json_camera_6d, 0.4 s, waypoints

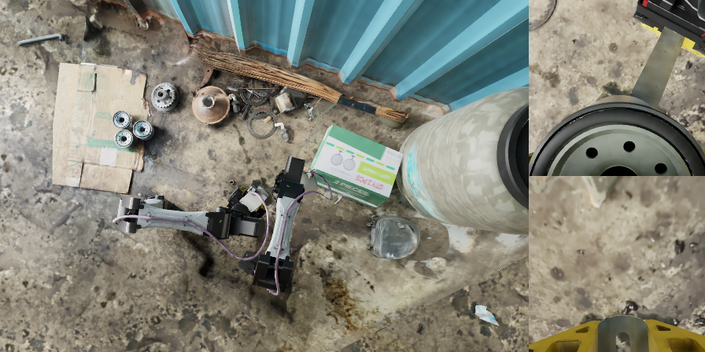R 79 30 1369, 2 -6 100, 32 95 5, 22. L -38 74 1275, 37 -41 84, 75 67 0, 66. Camera 1467, 0 -5 -100
{"right": {"position": [0.079, 0.030, 1.369], "rotation": [0.949, -0.315, -0.033, 0.316, 0.947, 0.050], "gripper": 0.022}, "left": {"position": [-0.038, 0.074, 1.275], "rotation": [0.555, -0.625, -0.548, 0.746, 0.666, -0.004], "gripper": 0.066}}

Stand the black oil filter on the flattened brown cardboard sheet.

{"right": {"position": [0.080, 0.028, 1.366], "rotation": [0.948, -0.314, -0.045, 0.316, 0.947, 0.058], "gripper": 0.000}, "left": {"position": [-0.040, 0.074, 1.278], "rotation": [0.564, -0.625, -0.540, 0.745, 0.668, 0.006], "gripper": 0.025}}
